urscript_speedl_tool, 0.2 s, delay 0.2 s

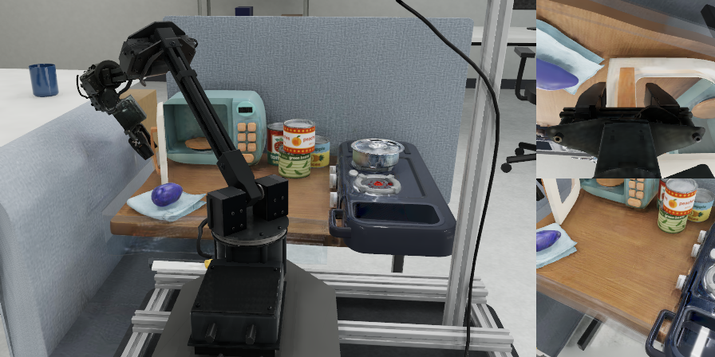R -234 312 978, 53 85 10, -19 1 98, 39. Camera 398, 0 36 93, 100 0 0

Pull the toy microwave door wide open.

speedl(in_tool([0.006, 0.000, -0.020, -0.01, 0.01, -0.01]), a=5)
rq_move(54)
